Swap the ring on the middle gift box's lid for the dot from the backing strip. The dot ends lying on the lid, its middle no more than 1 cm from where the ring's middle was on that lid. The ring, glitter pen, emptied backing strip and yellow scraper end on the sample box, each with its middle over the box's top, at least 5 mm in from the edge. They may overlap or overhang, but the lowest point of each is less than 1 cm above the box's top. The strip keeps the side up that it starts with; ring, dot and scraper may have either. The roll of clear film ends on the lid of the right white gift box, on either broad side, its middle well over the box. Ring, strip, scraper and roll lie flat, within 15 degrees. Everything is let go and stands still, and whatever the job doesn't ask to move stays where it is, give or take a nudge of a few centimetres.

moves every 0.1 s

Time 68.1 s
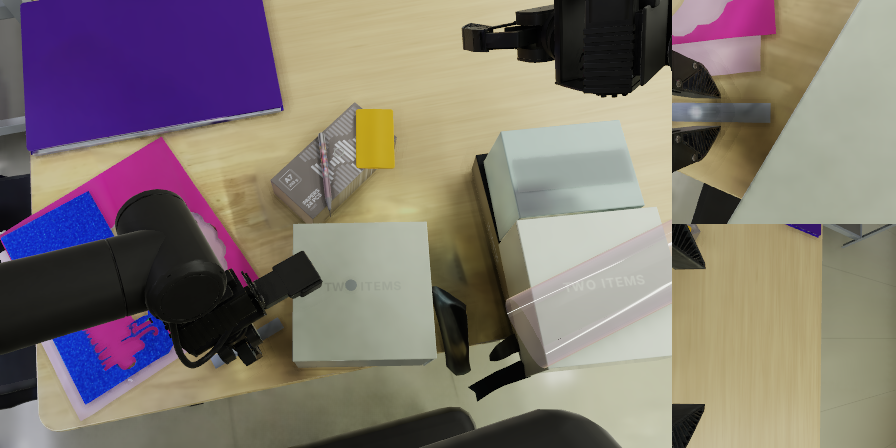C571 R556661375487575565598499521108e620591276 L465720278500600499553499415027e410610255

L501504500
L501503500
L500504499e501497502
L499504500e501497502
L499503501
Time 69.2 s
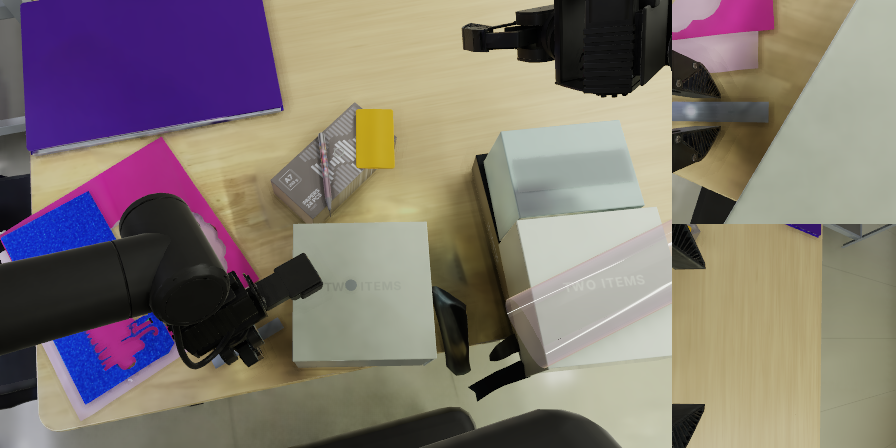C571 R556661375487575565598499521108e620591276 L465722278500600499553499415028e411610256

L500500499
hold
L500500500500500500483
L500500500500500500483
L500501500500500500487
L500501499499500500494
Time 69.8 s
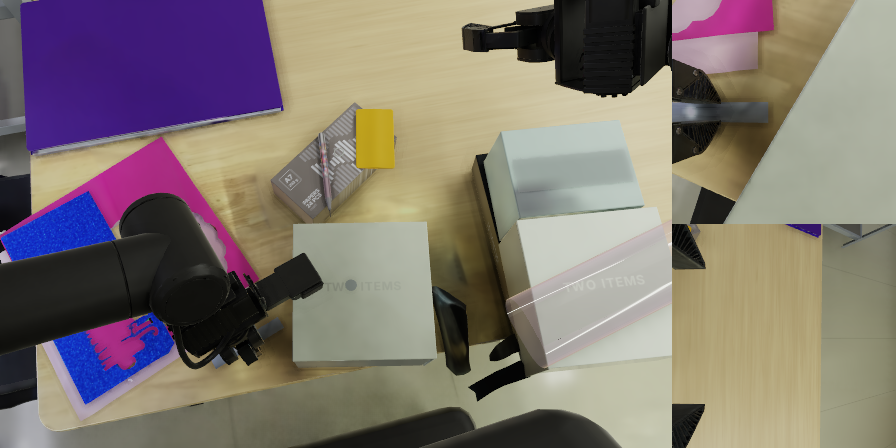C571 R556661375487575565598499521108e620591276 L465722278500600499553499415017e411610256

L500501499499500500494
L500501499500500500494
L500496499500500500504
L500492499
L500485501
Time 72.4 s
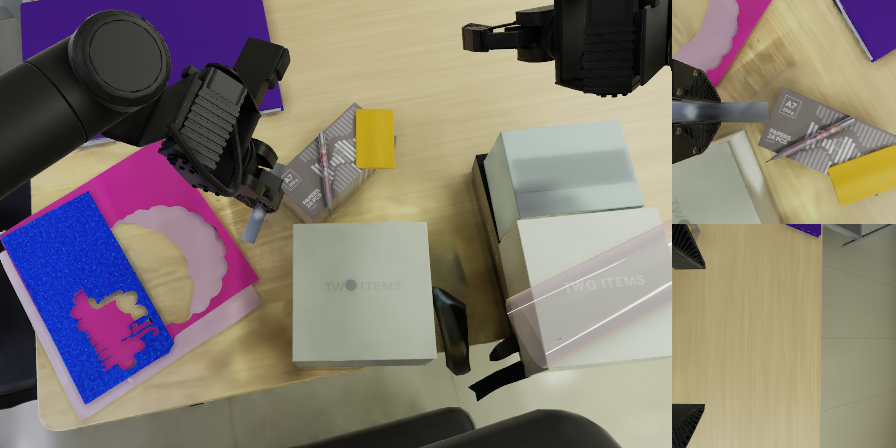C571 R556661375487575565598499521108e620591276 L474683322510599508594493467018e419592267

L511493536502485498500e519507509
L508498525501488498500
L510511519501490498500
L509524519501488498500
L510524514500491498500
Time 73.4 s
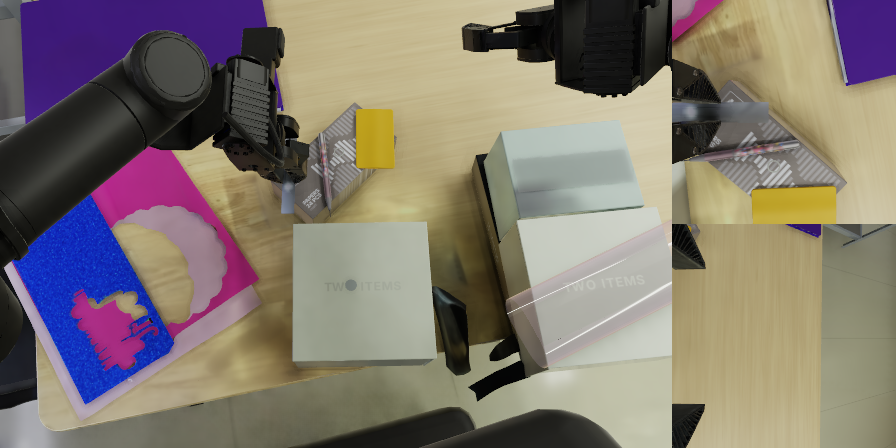C571 R556661375487575565598499521108e620591276 L481698336512598513599488497018e430603270

L502513500
L502511501500498500500
L501509500e502510497
L501508499e502510497
L503507500500498499500
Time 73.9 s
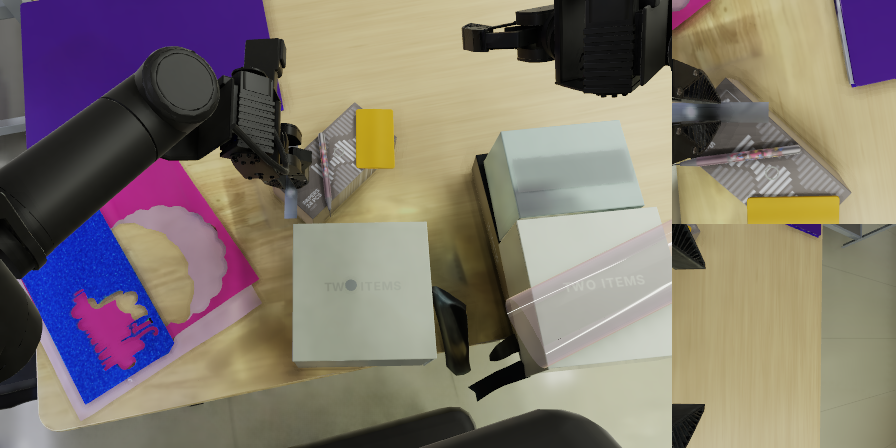C571 R556661375487575565598499521108e620591276 L482703336512598514599488499018e432607269

L502506500
L501506500
L501506501
L501504501500499500514
L500501500500499500512
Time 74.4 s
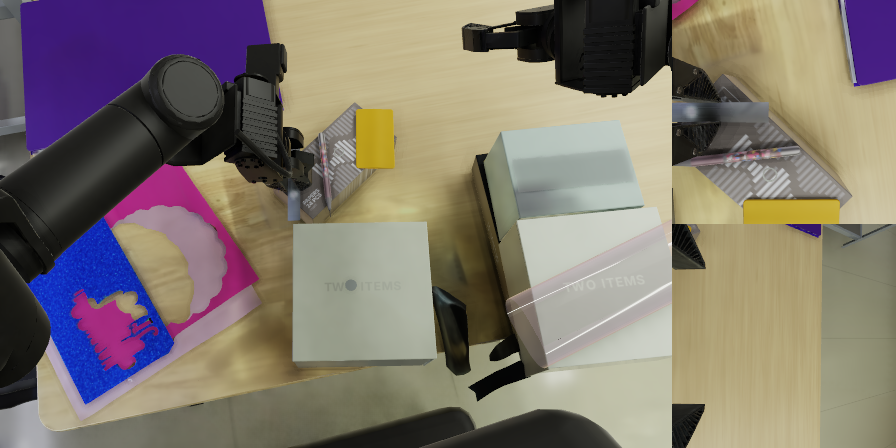C571 R556661375487575565598499521108e620591276 L482705336512598514599488500023e432608269

L500500500500499500510
hold
hold
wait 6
L499491499
L499482499
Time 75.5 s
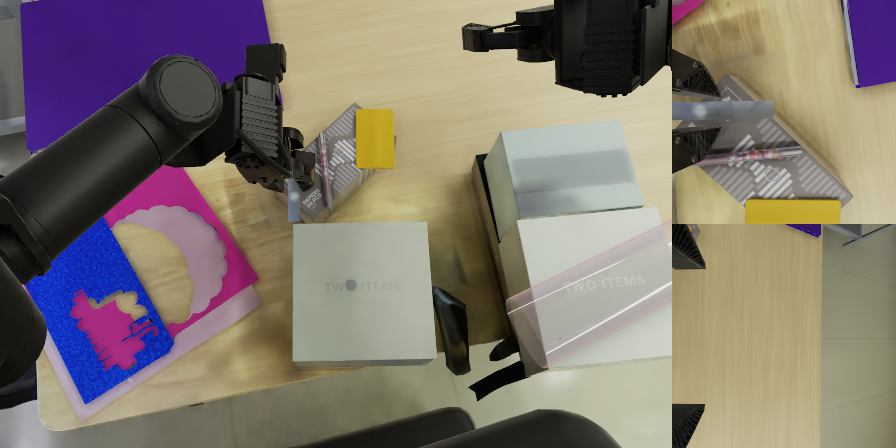C571 R556661375487575565598499521108e620591276 L482703335512598514599488501029e431607268

L498470500501501500514
L498462499501501500514
L497459498500500499540
L497460497500500499540
L496467498501501500540
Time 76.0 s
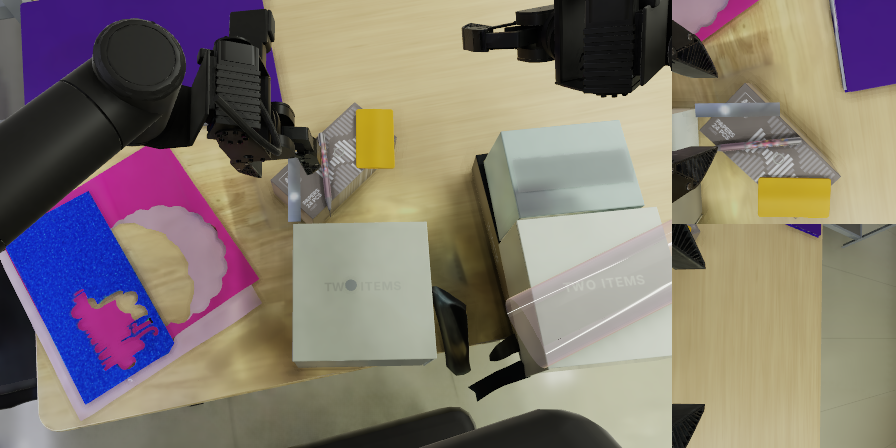C571 R556661375487575565598499521108e620591276 L480685334512598513599488501070e423602267

L498473498501501500540e490496496
L499485499501500500532e495501497
L502495500500500499521
L500501499500500500509
hold
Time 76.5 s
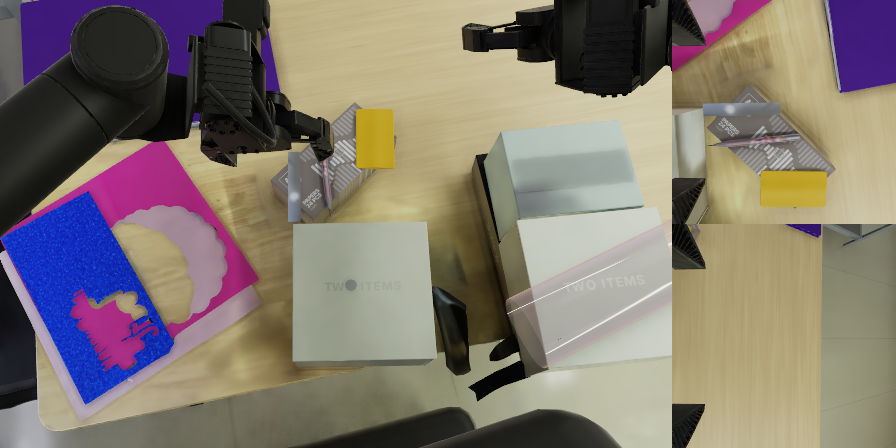C571 R556661375487575565598499521108e620591276 L480680333512598514599488501109e421601266

hold
hold
hold
hold
hold
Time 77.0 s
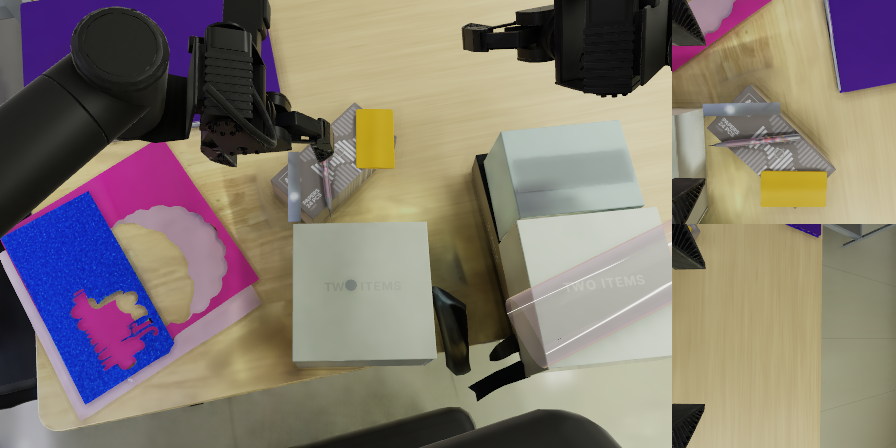C571 R556661375487575565598499521108e620591276 L480680333512598514599488501109e421601266

hold
hold
hold
hold
hold
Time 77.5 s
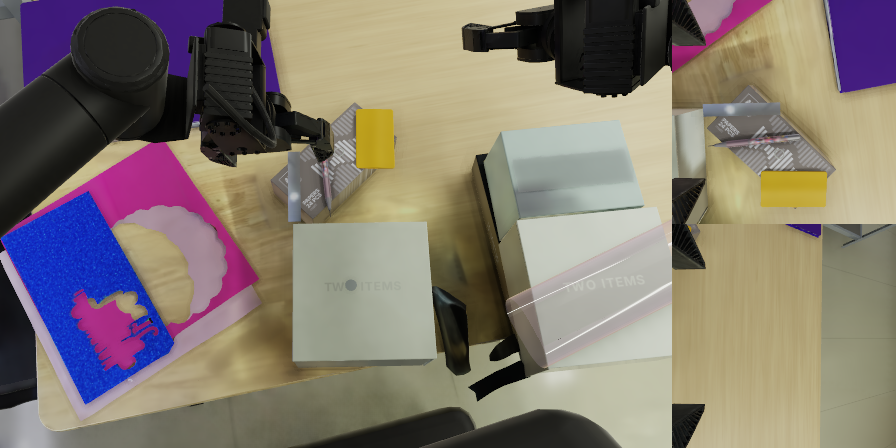C571 R556661375487575565598499521108e620591276 L480680333512598514599488501109e421601266

hold
hold
hold
hold
hold
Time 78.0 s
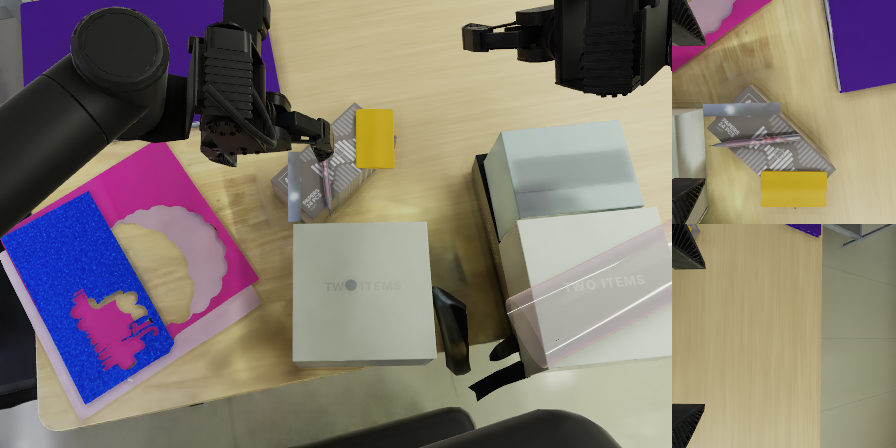C571 R556661375487575565598499521108e620591276 L480680333512598514599488501109e421601266

done
